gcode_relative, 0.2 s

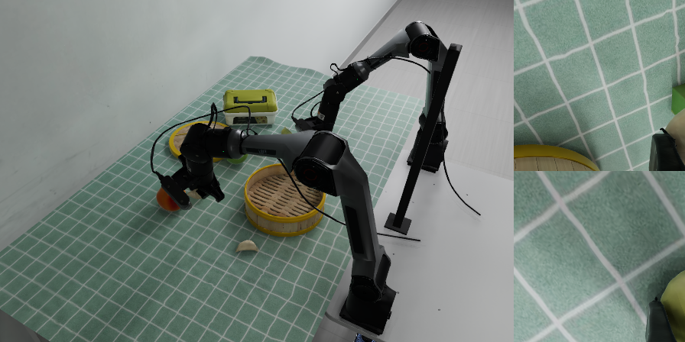R 295 -144 16, 9 12 -99, 82 -58 1, 24. L 438 261 127, 24 -28 -93, 91 -26 32, 24. Camera -41 859 840, 36 -67 -65, -88 -48 1

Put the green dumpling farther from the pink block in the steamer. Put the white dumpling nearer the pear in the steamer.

T1 G91 G1 X0.0 Y0.0 Z0.0 A0.0 B0.0 C0.0 S18.2
T2 G91 G1 X-33.5 Y-37.7 Z5.7 A0.1 B1.9 C-6.4 S17.9
